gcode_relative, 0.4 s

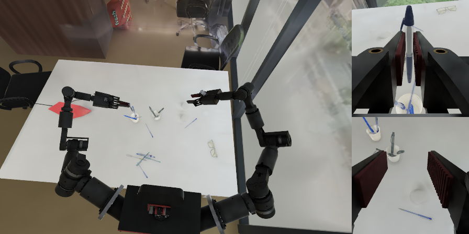R 609 -88 362, 31 68 -67, 91 -43 -1, 47. L 570 344 270, 13 -91 -40, -99 -9 -11, 9. Camera -91 -42 1367, 48 3 -88, 10 -99 2

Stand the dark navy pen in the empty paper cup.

T1 G91 G1 X0.0 Y0.0 Z0.0 A0.0 B0.0 C0.0 S49.1
T2 G91 G1 X-3.2 Y-0.8 Z-14.9 A-0.1 B0.1 C-0.2 S3.2
